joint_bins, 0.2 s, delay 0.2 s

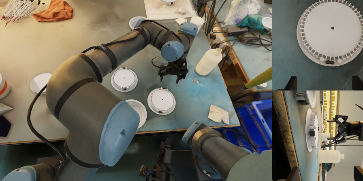R joints 46 -112 -135 -105 67 87, 111 -156 67, 94 -33 -10, 10 -3 99, 88. L joints -132 -138 -57 -88 81 150, 428 -230 69, -29 6 -96, 20 98 0, 87. Camera 82 22 731, 41 -8 -91, -8 -100 5

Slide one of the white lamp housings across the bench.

126 120 129 135 126 128 199 130 131 118 135 128 128 254
